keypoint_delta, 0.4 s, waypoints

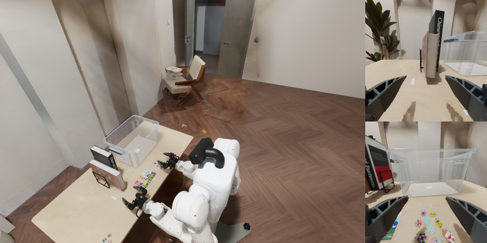R -172 1068 915, -85 9 51, 52 4 86, 86. L -352 1075 614, -82 11 56, 56 -4 83, 85. Camera 1169, 0 61 79, 100 0 0

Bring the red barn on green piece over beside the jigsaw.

L492477493480547452541543542
